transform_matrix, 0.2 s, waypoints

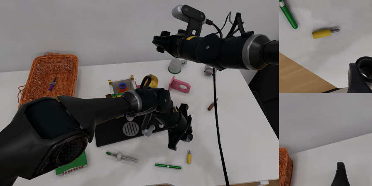R 475 -137 308, 81 25 -53, 3 -92 -40, 47. L 267 -185 102, -10 -49 -87, 88 -45 16, 27. Camera 8 -5 695, 60 -7 -80, -11 -99 0
right matrix: 0.583 0.028 0.812 0.475 -0.309 -0.917 0.253 -0.137 0.751 -0.398 -0.526 0.308; gripper: 0.047
left matrix: 0.472 0.876 -0.095 0.267 0.744 -0.454 -0.491 -0.185 -0.473 0.161 -0.866 0.102; gripper: 0.027

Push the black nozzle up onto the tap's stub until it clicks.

right matrix: 0.803 -0.072 0.592 0.458 -0.333 -0.877 0.346 -0.116 0.494 -0.475 -0.728 0.243; gripper: 0.046
left matrix: 0.739 0.668 0.093 0.266 0.592 -0.576 -0.564 -0.189 -0.323 0.472 -0.821 0.125; gripper: 0.000
